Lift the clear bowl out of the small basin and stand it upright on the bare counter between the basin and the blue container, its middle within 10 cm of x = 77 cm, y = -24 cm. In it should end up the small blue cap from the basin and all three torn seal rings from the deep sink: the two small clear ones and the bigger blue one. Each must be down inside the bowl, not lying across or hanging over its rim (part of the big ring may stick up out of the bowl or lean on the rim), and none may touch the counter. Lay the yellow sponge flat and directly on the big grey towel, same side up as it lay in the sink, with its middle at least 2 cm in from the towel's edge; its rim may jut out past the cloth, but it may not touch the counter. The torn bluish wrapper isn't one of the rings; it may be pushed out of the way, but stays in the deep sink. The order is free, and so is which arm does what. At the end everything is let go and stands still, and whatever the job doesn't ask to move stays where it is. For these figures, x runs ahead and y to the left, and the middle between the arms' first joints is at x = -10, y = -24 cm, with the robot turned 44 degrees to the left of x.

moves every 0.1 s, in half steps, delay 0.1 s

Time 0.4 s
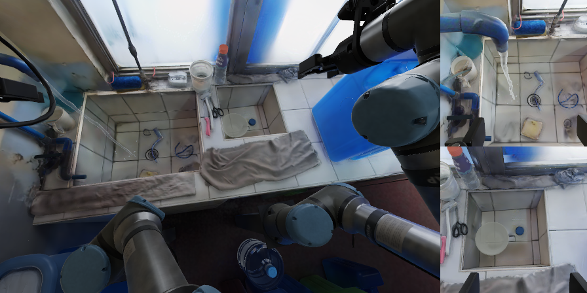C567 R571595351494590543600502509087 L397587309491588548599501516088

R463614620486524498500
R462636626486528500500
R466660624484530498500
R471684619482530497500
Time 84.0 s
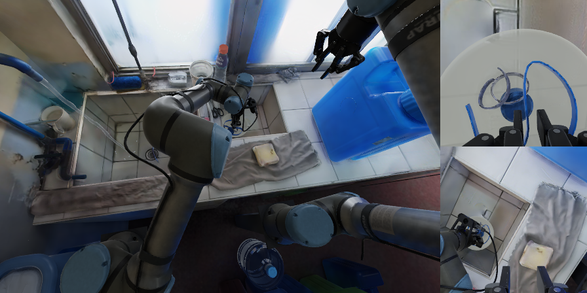C567 R581594352500600500561500421030 L535723374500598479518480404018

hold
hold
hold
L497474506502500498500
L484408516512500500500
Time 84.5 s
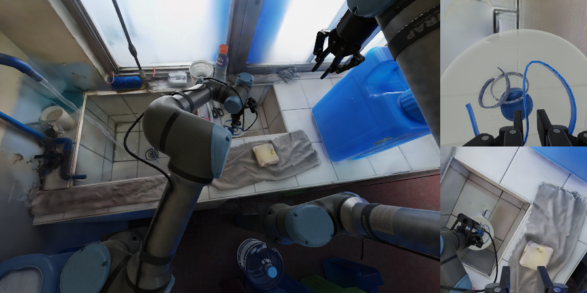C567 R581594352500600500561500421030 L535722375500598479518480404018

L466328523522498499500
L450282521530498500500
L450292511528496500500
L461354503520498501500
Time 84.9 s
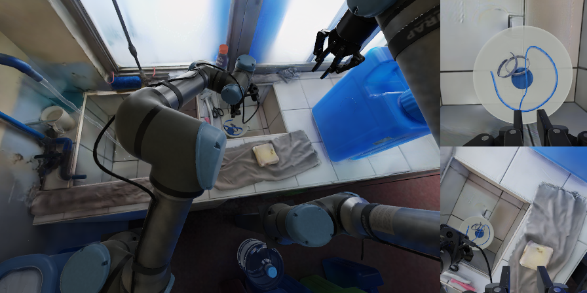C567 R581594352500600500561500421030 L528688378500600495519495402018

L480430499510498501500
L494482499
hold
hold
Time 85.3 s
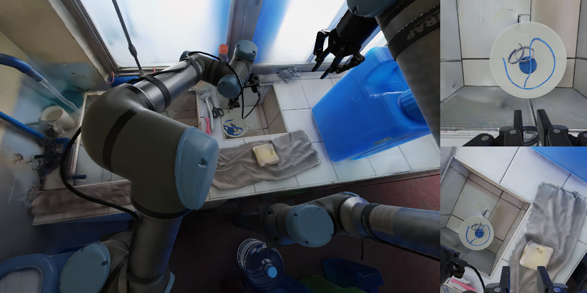C567 R581594352500600500561500421030 L525679378499600499520499402018

hold
L467488501500494500500
L383454499500480500500
L276418486500460500500
L208398454500446498500
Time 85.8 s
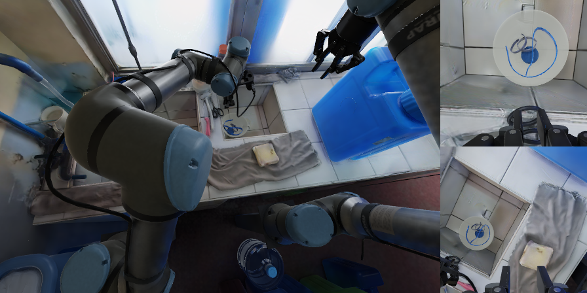C567 R581594352500600500561500421030 L507672377499600499530499405018

L302432460500462498500
L317444437502462500500
L337458426502464500500
L330460417500462500500
